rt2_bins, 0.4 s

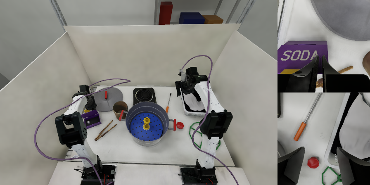R 494 -264 209, 51 10 -85, 22 -98 1, 64. L 406 432 113, 39 17 -90, 41 -91 1, 6. Camera -75 35 873, 65 4 -76, 3 -100 -2

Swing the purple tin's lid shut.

0 134 94 122 128 133 112 63 112 120 125 128 127 128 239
